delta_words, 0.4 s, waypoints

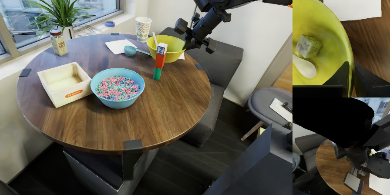R 197 310 669, -34 88 33, 91 40 -12, 3. Camera 405, 7 67 74, 100 -10 0

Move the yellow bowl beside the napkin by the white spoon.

R right 23 down 4 near 5 ccw 2 close 3
